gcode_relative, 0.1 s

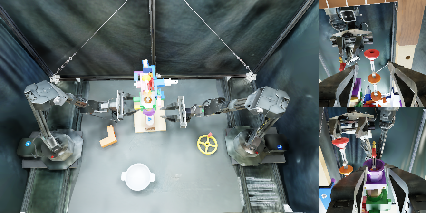R 126 -38 174, -4 100 -1, -100 -4 -1, 26. L 190 72 146, 6 -100 2, 100 7 6, 48. Camera -251 -6 1043, 43 -2 -90, -2 -100 2

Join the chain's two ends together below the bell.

T1 G91 G1 X-0.4 Y7.0 Z1.6 A0.0 B0.0 C0.0 S24.6
T2 G91 G1 X0.5 Y-5.3 Z0.2 A0.0 B0.0 C0.0 S49.4
